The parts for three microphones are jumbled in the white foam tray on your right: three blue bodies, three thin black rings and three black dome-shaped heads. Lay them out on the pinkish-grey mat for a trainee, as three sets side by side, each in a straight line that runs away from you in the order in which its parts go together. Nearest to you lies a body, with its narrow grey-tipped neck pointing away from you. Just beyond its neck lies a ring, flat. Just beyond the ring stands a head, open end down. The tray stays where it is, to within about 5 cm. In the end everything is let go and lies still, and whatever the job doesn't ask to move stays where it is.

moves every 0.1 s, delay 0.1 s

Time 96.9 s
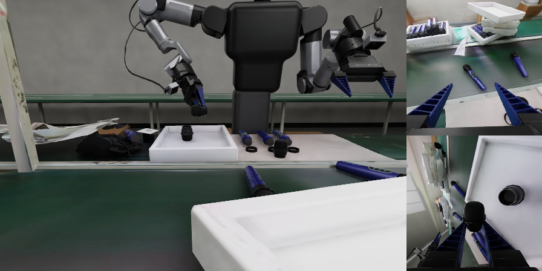C515 R500531449531563428468578554038e441429510 L617512399488560421401499515104e630506505

R523500477489492511490
R523502478488493512490e501539500
R523505480489494513490e504544499
R521507480490496513490
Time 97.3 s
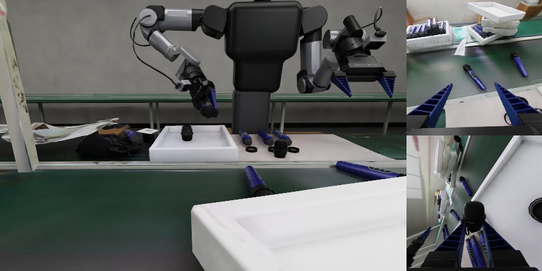C515 R508531440530556423450578538038e440441509 L617512399488560421401499515104e630506505

R521508480490496514490
R522509482490496514490
R522510483491497514490
R521512483491498515490
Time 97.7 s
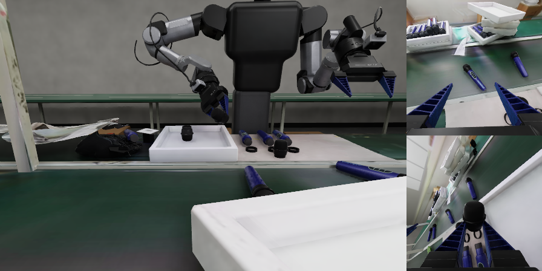C515 R518535431523549416430568521038e446462505 L617512399488560421401499515104e630506505

R522513484491498516490
R521513485491498516490
R521513485492499516490
R521515485492500517490
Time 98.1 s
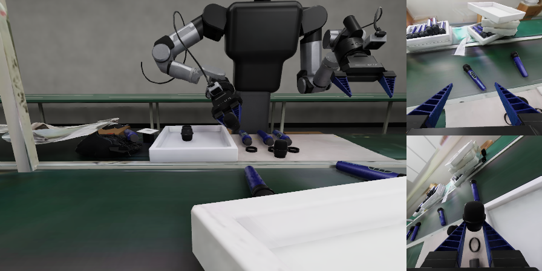C515 R527540424514541410415552510038e457479500 L617512399488560421401499515104e630506505

R522515486492500517490e539535495
R521516488492500517490e540531497
R519518490493502517490
R520519491493502518490
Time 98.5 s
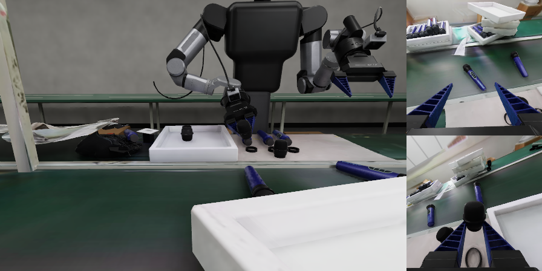C515 R536545418505533406405530506038e473493497 L617512399488560421401499515104e630506505

R513511495496501510490
R508512499497501509490
R508513500496501512490
R512514502496501511490
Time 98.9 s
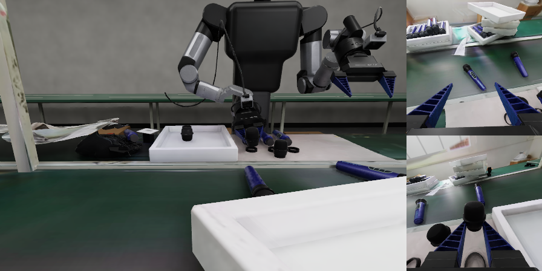C515 R542551416498527404401513506038e486499496 L617512399488560421401499515104e630506505

R505508501498501506490
R501508501499500504490
R499509500499500503490
R500508501499500503490
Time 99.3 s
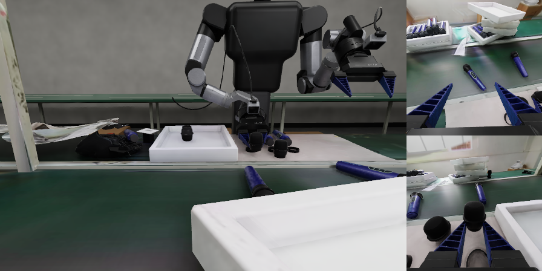C515 R544555417494524403400505507038e493501496 L617512399488560421401499515104e630506505

R501506501
R501506501499500502490
R501506501
R501506501499500502490
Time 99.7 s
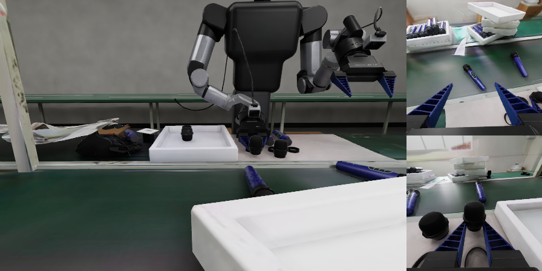C515 R544558417493522403400502507038e496502496 L617512399488560421401499515104e630506505

R500506501
R500504501
R497505501
R497505501
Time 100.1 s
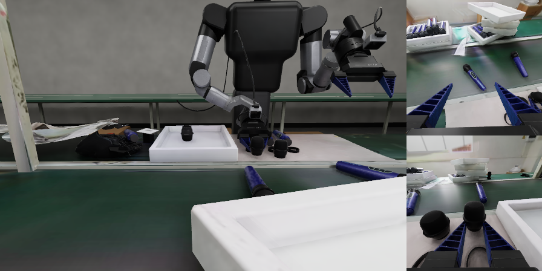C515 R545558417493521402400501507038e498503497 L617512399488560421401499515104e630506505

R497505501
R497505501
R497505501
R497505501
R497505501
R497505501
R497505501
R497505501
R497505501
R497505501
R497504501505500501490
R497504500510500500490
R499500500506500499490
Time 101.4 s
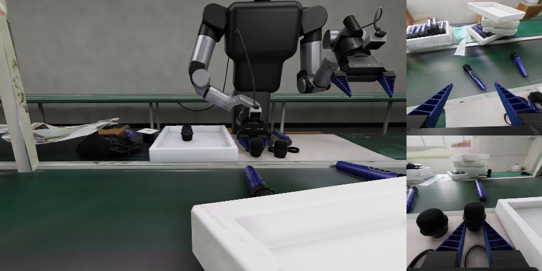C515 R544560417493526404400499507038e497502496 L617512399488560421401499515104e630506505

R501498499
hold
hold
hold
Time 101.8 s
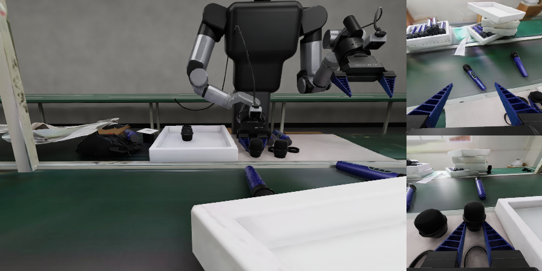C515 R544560417493529405400500508038e495502496 L617512399488560421401499515104e630506505

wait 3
R500500500500500500529
R500500500500500500529
R500494503500499499525
R501488506500497499505
R497478510501492498500
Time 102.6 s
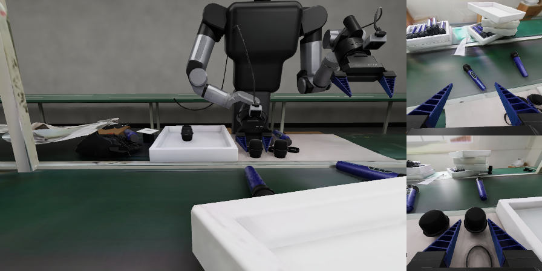C515 R545559417494529404400501507065e495502496 L617512399488560421401499515104e630506505

R496470512501487496500
R487465517502485495500
R480461520503485494500
R474470519503487495500
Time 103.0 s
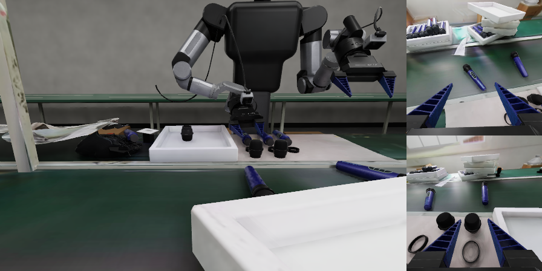C515 R541546423513531406401506488065e474493496 L617512399488560421401499515104e630506505

R474479518503489495500
R475485517503490496500
R473488517504491497500
R472491518505491496500
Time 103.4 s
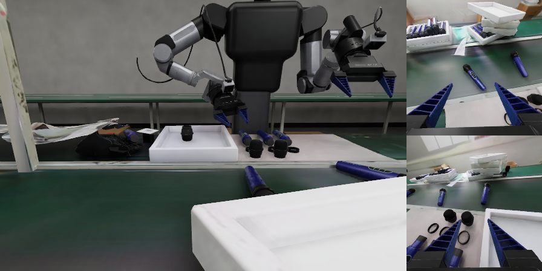C515 R530538431530533411405514473065e454475499 L617512399488560421401499515104e630506505

R472492518504491496500e474454514
R470495518506496499500e481460515
R468498519509501501500
R471496518509503501500
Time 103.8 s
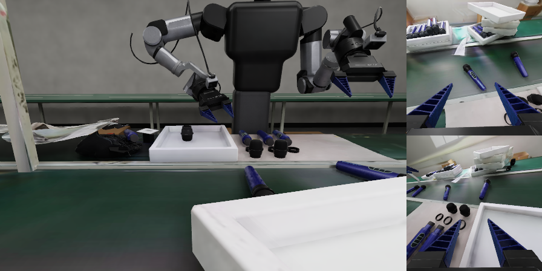C515 R518535438539539417408521466065e444457503 L617512399488560421401499515104e630506505

R471498519508505502500
R470500521507508504500
R470501521507509504500
R471502521506508504500
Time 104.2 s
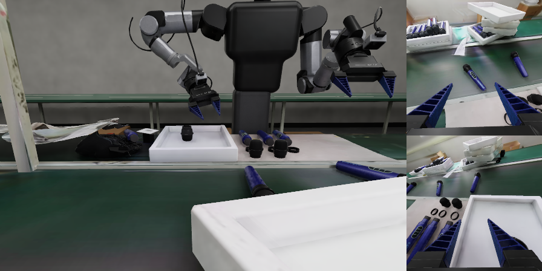C515 R506535446531549419405521476065e441446507 L617512399488560421401499515104e630506505

R469503521506508506500
R471504522506509506500
R473505521505509505500
R476508520505507505500
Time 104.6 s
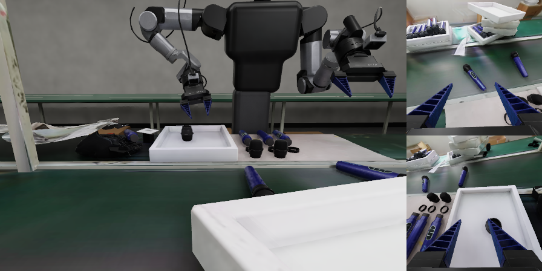C515 R495536454517557420402515490065e440441510 L617512399488560421401499515104e630506505

R479508517504506505500
R482506514503505504500
R489504509502503502500
R492507505502504503500
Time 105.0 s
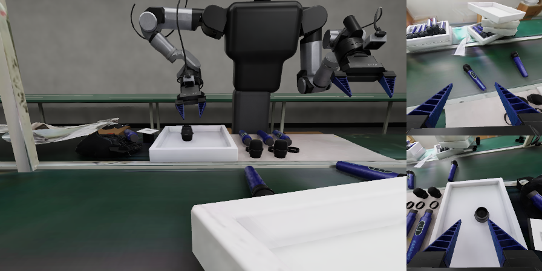C515 R488539460508562422401510497065e440441512 L617512399488560421401499515104e630506505

R493510503502505504500
R497509502502504503500
R496507501502503502500
R496505500501502502500
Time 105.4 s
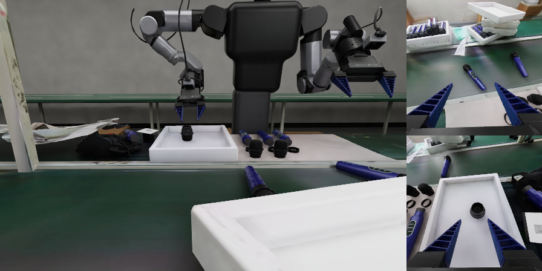C515 R485542462501565424400506503065e441444512 L617512399488560421401499515104e630506505

R496505499501502502500
R497505499501502502500
R497504499500502502500
R497504499500502502500
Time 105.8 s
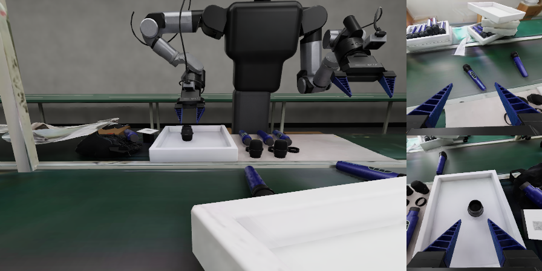C515 R484544462498566425400504506065e441447511 L617512399488560421401499515104e630506505

R498502499
hold
hold
hold
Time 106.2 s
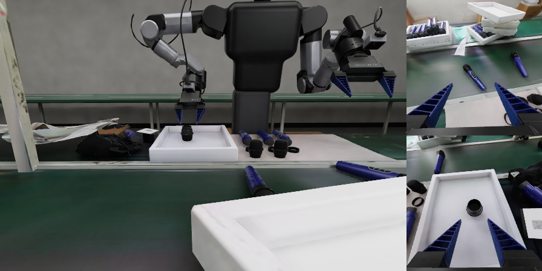C515 R484545462496566425400502507065e441448511 L617512399488560421401499515104e630506505

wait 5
R499508491501500500500
R499514483502500501500
R499512481
R500510485
R499510489
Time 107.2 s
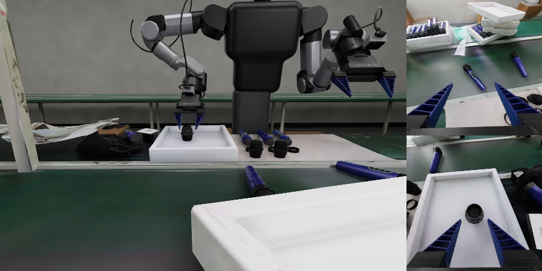C515 R483550457495567426400501508065e442451508 L617512399488560421401499515104e630506505

R500508491
R499507493
R500506495
R500505496
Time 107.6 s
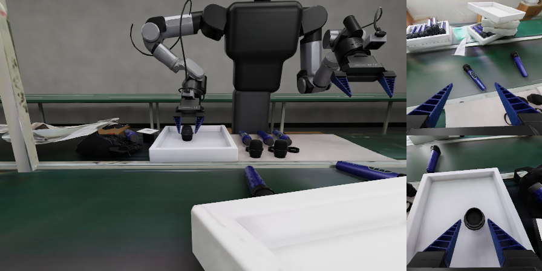C515 R483553453495567426400501508065e443454507 L617512399488560421401499515104e630506505

R500504496
R499504495
R500505495
R500504497
